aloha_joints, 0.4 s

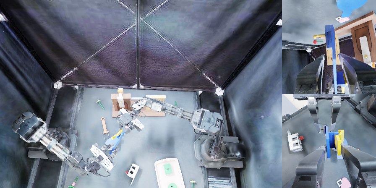R joints -21 18 -11 53 69 -86, 31 68 250, -59 53 -61, 64 77 4, 23. L joints -33 -2 32 54 68 73, -36 107 181, 59 -47 -65, 65 76 4, 26. Camera -240 -37 1267, 44 1 -90, 4 -100 1
[-0.581, -0.043, 0.554, 0.941, 1.181, 1.271, 0.41, -0.374, 0.315, -0.194, 0.922, 1.199, -1.501, 0.36]

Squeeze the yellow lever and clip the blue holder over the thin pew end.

[-0.579, -0.045, 0.555, 0.935, 1.185, 1.268, 0.42, -0.375, 0.318, -0.200, 0.929, 1.206, -1.499, 0.00]
